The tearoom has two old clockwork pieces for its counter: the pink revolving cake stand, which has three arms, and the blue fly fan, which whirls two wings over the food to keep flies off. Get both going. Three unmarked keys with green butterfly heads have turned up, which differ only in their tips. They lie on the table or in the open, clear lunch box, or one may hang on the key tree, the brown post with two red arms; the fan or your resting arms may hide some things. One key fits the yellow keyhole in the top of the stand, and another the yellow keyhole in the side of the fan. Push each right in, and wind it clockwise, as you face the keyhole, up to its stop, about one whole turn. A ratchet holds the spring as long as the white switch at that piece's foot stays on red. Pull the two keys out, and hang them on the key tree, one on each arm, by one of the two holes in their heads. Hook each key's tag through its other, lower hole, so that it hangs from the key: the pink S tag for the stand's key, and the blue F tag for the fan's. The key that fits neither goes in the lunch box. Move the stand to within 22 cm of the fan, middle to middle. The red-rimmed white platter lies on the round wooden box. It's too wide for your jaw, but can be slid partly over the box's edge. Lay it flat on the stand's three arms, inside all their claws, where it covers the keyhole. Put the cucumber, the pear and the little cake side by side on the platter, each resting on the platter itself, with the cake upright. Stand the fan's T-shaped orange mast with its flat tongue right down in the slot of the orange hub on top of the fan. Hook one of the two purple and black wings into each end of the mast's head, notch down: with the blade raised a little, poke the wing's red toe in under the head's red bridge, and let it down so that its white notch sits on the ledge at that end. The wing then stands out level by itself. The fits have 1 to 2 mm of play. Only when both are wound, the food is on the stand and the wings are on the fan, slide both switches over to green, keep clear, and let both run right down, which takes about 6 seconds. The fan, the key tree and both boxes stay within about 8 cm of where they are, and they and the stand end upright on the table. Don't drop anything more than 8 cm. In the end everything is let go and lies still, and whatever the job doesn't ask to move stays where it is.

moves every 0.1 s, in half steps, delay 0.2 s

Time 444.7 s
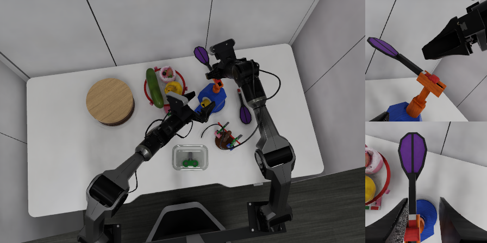C574 R533755372479583551593501537031 L517762343569528567571455446090

R610610519477530503500
R595638503469522499500
R576656484461514495500
R565662470458508494500
R547652459458500494500
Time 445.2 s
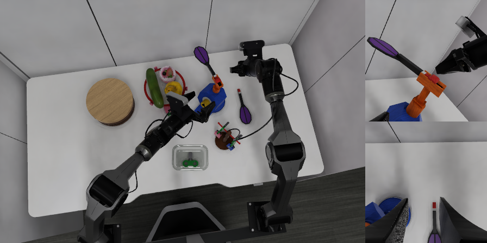C574 R557778374490591539599505514031 L517762343569528567571455446090

R532642450458494494500
R512618453466490498500
R497600457471490502500
R485570471482490506500
R478548484490492507500
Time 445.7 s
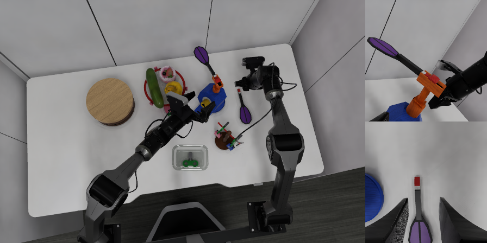C574 R562800366492598518599505516031 L517762343569528567571455446090

R482528493495496506500
R486516498
R492512499
R492512499
R493512500
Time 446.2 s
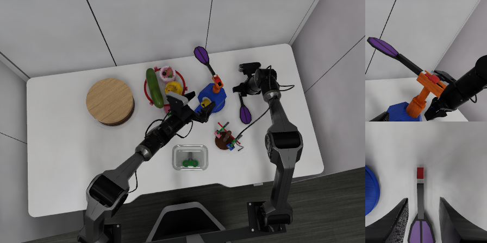C574 R561805363490599514598507518031 L517762343569528567571455446090

R493512500
R493512500
R493512500
R493510500
R494508499
R497504502
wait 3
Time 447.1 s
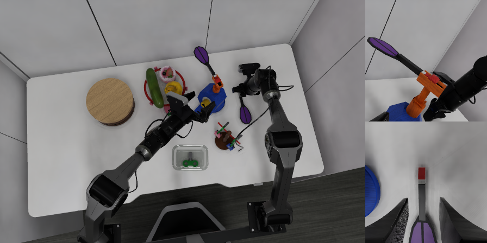C574 R560806363489599513598509518031 L517762343569528567571455446090

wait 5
R497512502
R494528505
R491542505501498502500
R488550504
R490546500
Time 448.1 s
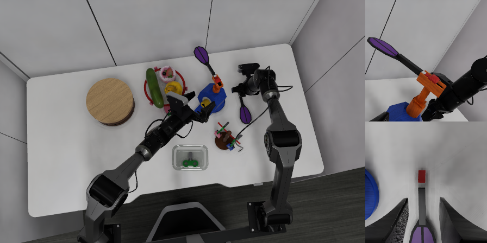C574 R560809365488598514598509518031 L517762343569528567571455446090

R492540499
R495532496
R495526496
R496518495
R498512494
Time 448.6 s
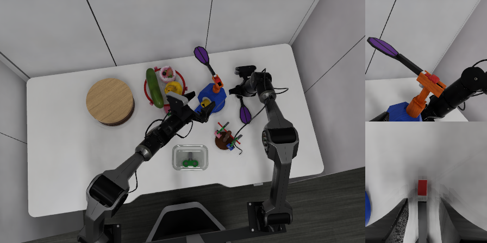C574 R558816366488598514598509519031 L517762343569528567571455446090

R498506494
R498506494
R497506492
R497506492
R497506492
R500506493
R500506493
R500504493
R500504493
R500504493
R500504493
R500504493
R500504493
R500504493497500500469
R500504493497500500469
R499504496497500500482
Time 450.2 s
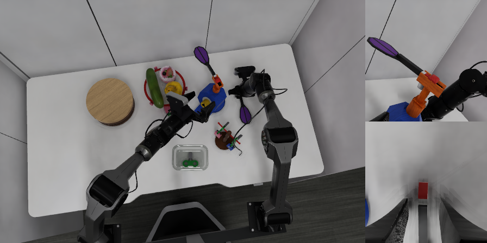C574 R558817366488598515598509519018 L517762343569528567571455446090

R500502497497500500490
R500502497497500500491
R500502497497500500491
R500488497
R500474497
R499468498
R500462503
R500464507
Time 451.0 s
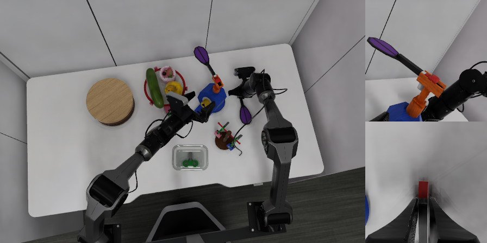C574 R558817364488599512598510519010 L517762343569528567571455446090

R503468510
R503476510
R501478512
R501478512
R503478510
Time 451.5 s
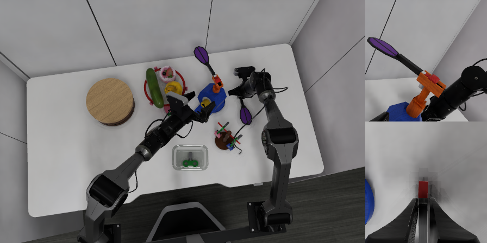C574 R558815364488599511598510519010 L517762343569528567571455446090

R503480510
R503480510
R503480510
R503480510
R503480510
R503480510
R503480510
R503480510
R502482509
R502488506
R502494503
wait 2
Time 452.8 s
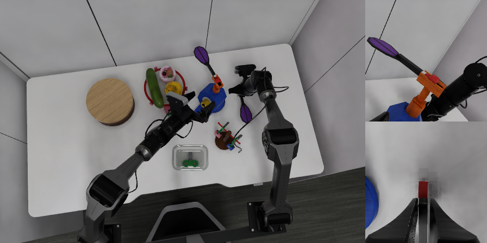C574 R557812365487598513598510519010 L517762343569528567571455446090

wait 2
R502482503504504502491 L482498509498494501491
R502462509508508504491 L462496516497490502491
R503430513513514507491 L432476542505480496482
R501408514517518512491 L406454565510472490482
R501380512521524517491 L398418574525468483482
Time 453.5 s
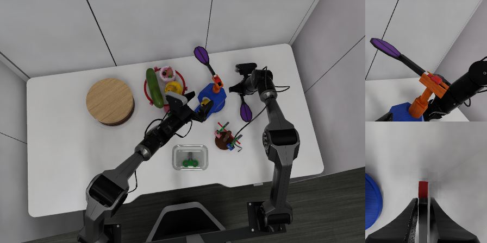C574 R557807367487598517598510517010 L514762346566528569573455448075

R502360509523530523491 L402388573539468478482
R497350502525534529491 L425362553552472483482
R493348498523538533491 L447350533559476488482
R483348491522540541491 L473366514558482496483
R473350488519544548491 L488382501554484501490
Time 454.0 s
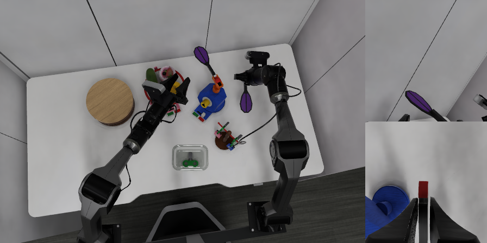C574 R557777370479590538598522501010 L496744360552503585578459453040

R453356485513550563491 L502416493541490504500
R436360486507554575491 L514444489532494506500
R410378494493560596491 L515472491518498504500
R389392500481564610491 L509488495508500501500
R375404505469562620491 L504498499
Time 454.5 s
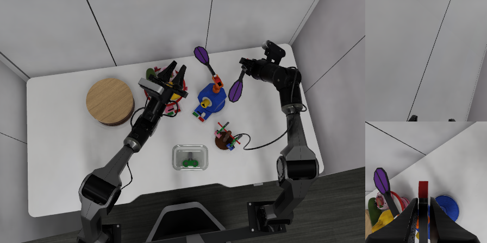C574 R547746368462574556575560472010 L497727360548479585582475448031

R375408508461560623491
R382414510455554623491
R387418511451548621491
R395456518452538605491
R400496524454532591491
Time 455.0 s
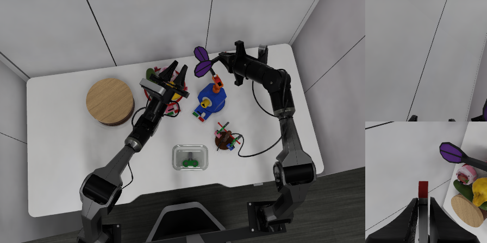C574 R522727369437547561495576435010 L497727360548479585582476448031

R419540529462522562491
R439568529468516540491
R463566524477510523491
R477554520484508512491
R491534515490506507491
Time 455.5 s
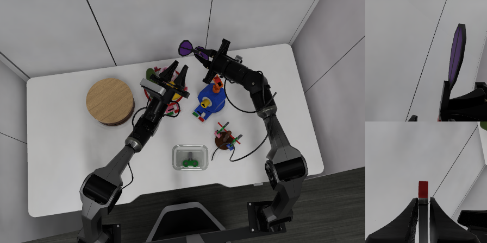C574 R505729372428533561458549424010 L497727359548479585582476448031

R497522512495504504491
R499518508
R499518508
R500516507
R500518507
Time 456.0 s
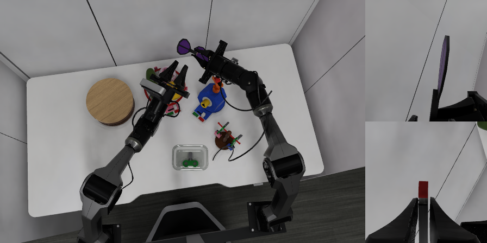C574 R505731373428533561455546423010 L497727360548479585582476448031

R500518507
R500518507
R500518507
R500518507
R499516506
R499510506
R500504503
hold
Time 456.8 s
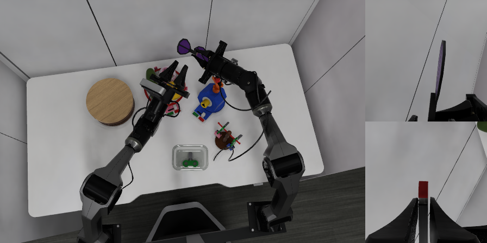C574 R505734374429534562454545423010 L497727360548479585582476448031

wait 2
L506498511
L513494520
L520492530
L524496535
L522500536498500504500
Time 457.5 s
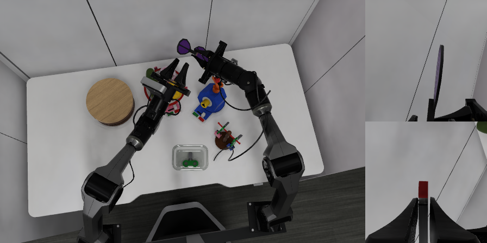C574 R505734374429534562454545423010 L499725362548477585582476447031

L520500533
L515502526
L513502520
L512502516
L512502516
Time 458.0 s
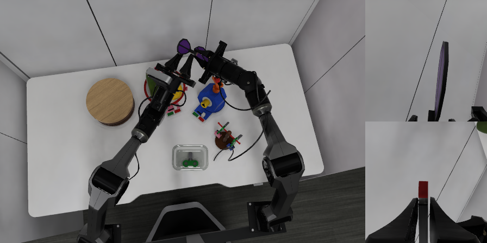C574 R505734374429534562454544423010 L502724368547477585582476448031

L511502514
L511502511
L508504507
L505506504
L504506502
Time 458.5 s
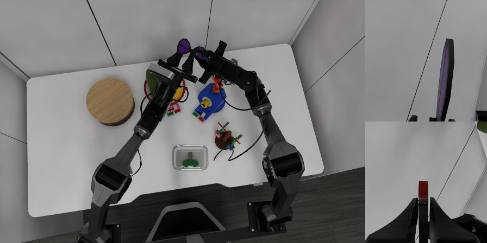C574 R505734374429534562454544423010 L504723371547477585582476448031

L503506500
L503506500498502501469
L503506500498502501469
L503504500498502501484
L501506502498500501491
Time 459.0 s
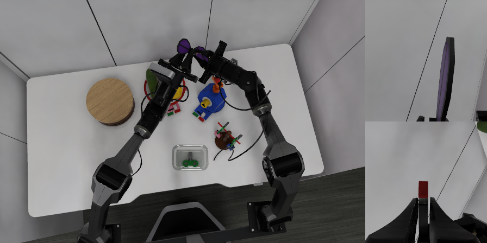C574 R505734374429534562454544423010 L504723371548477585582476448010

L503504500498500501491
L501504502500500503491
L503504500
L503506500
L503506500
L503506500
L503506500
L503506500
L503504500
L501504502
L501504502
L500504500
L500504500
L500504500
L500504500
R499500498500500500519 L500504500
R499502498500500500519 L500504500
R500500500500500500514 L500504500
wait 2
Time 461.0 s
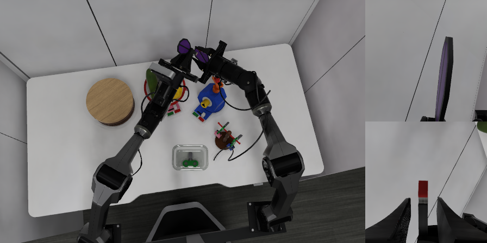C574 R505734374429534562454544423027 L504723371548477585582476447010

hold
hold
R511496489
R523492480
R531486468
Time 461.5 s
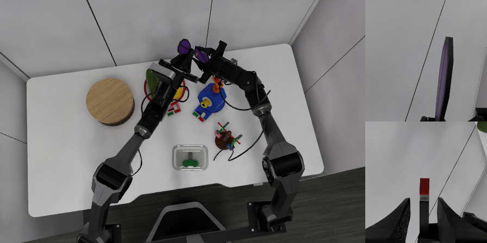C574 R505734374429534562454544423027 L504724371548478585582476448010

R539482465
R537486469
R529490475
R516498485
R508502491
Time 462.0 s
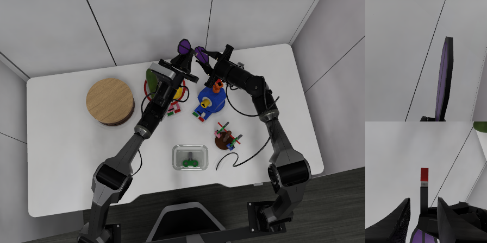C574 R510730368429533562454545424027 L504724371548478585582476448010

R505504494
R505504494
R505504494
R504502495
R504502495
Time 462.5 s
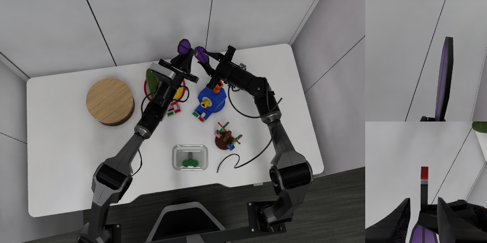C574 R511730368429533562454545423027 L504724371548478585582476448010

R504502495
R504502495
R505502496
R504502495
R505502496
R505502496
R503502498
R503502498
R503502498
R502502496
R502502496
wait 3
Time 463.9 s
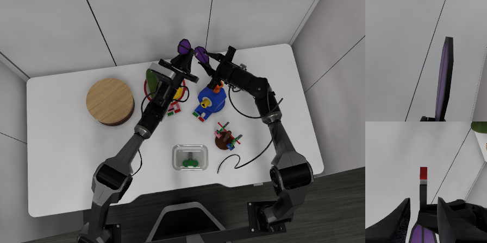C574 R511730367429533562454545423027 L504724371548478585582476448010

hold
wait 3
R511502501510494487540
R521502501522490473540
R538504501542480450529
R554504501559472432509
